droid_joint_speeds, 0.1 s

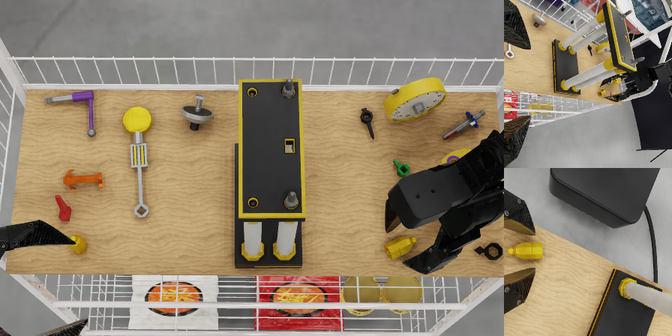R joints -52 -30 60 -59 10 -5 81, 510 -157 38, -15 35 -92, 91 42 1, 41. L joints -63 85 -90 -111 40 -10 -34, 425 211 188, 32 -77 -55, -94 -18 -30, 78. Camera 238 30 1025, 35 0 -94, 1 -100 0

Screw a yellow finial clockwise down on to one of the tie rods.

[0.00, 0.04, 0.02, 0.08, 0.01, -0.05, -0.03, 0.56, 0.00, 0.00, 0.00, 0.00, 0.00, 0.00, 0.00, 0.17]
